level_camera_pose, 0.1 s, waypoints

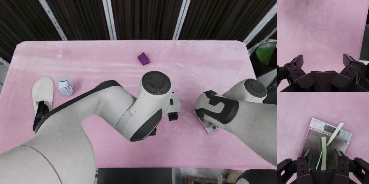R 356 811 211, 0 100 0, -65 0 -76, 48. L 47 691 164, 1 100 -3, 7 -3 -100, 85. Camera 861, 0 93 38, 100 0 0
R589703303500600500435500424048 L512673291501600497507497400085

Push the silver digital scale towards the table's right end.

R589697303500600500435500424055 L508672288500600500499500400085
